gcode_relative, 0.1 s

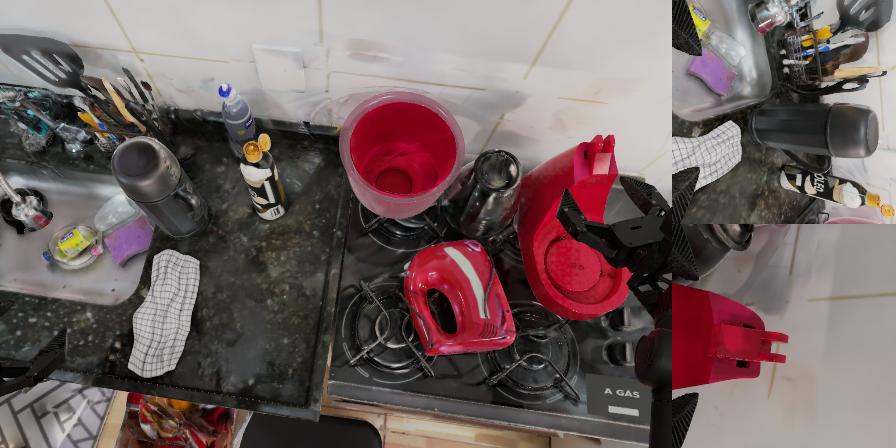R 601 -502 214, 88 31 -35, 33 -94 1, 95. L 274 334 186, 79 -21 -57, -28 -96 -3, 95. Camera 201 -132 953, 33 4 -94, 13 -99 0

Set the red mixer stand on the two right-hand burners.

T1 G91 G1 X-5.2 Y-1.8 Z2.9
